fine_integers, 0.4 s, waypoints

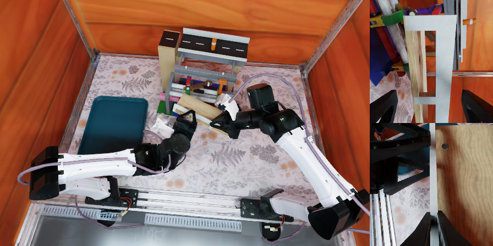R 229 -60 266, 15 79 -60, 92 -32 -20, 7. L 242 22 265, 93 -30 -21, 16 -19 97, 64. Camera -135 19 940, 47 2 -88, 8 -100 2
22895,-6030,26620,-19720,-12547,-8041,714,24180,2150,26456,16023,10180,9834,6440

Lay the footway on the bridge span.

22876,-6010,26626,-19710,-12546,-8032,0,24333,1804,26589,16015,10113,9739,6531
